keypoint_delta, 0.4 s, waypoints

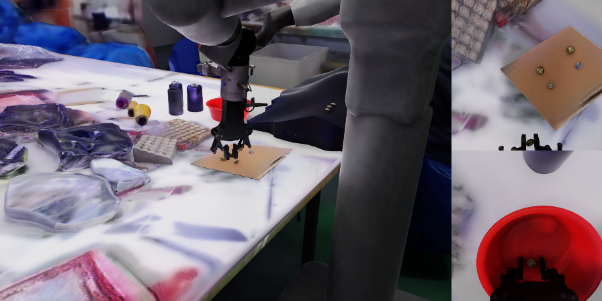R 23 422 1318, -9 99 5, 54 0 84, 26. L 12 370 864, -4 99 9, 92 0 39, 13. Camera 442, 0 39 92, 100 0 0

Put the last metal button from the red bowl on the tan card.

R501507500505501507495501491 L546533575498501497505501506
